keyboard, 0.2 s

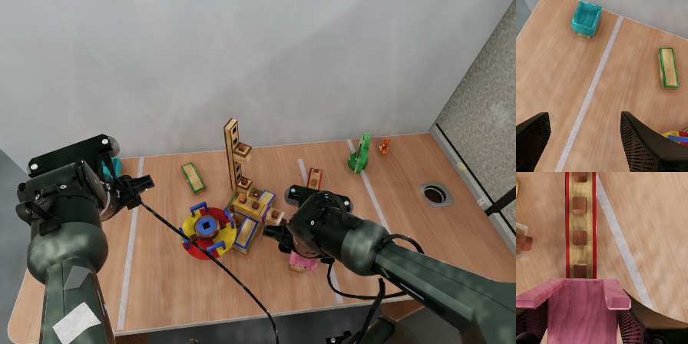R 97 575 238, 7 97 24, 96 0 -27, 51. L -263 457 271, -25 85 46, 87 0 49, 58. Camera 657, 0 80 60, 100 0 0

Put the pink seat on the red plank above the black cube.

R> a1 f3 s1 x41
